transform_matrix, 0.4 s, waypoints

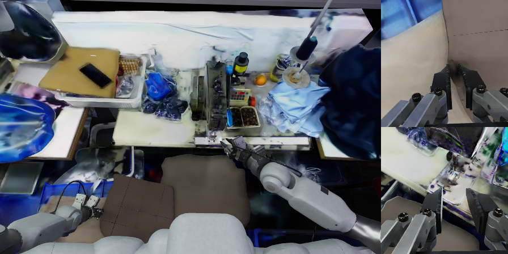R 461 -113 201, 68 43 -59, 54 -84 0, 30. L 188 482 -99, 19 -6 -98, -21 -98 2, 10. Camera 55 37 1089, 47 0 -88, 3 -100 1
right matrix: 0.499 0.535 0.682 0.461 0.314 -0.845 0.433 -0.113 0.808 -0.002 -0.589 0.201; gripper: 0.030
left matrix: 0.959 -0.208 0.193 0.188 -0.201 -0.978 -0.059 0.482 0.201 0.017 -0.979 -0.099; gripper: 0.010

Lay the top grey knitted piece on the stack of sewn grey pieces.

right matrix: 0.499 0.536 0.681 0.462 0.315 -0.844 0.434 -0.113 0.807 -0.002 -0.590 0.201
left matrix: 0.968 -0.156 0.197 0.165 -0.152 -0.988 -0.035 0.535 0.200 0.004 -0.980 -0.064; gripper: 0.000
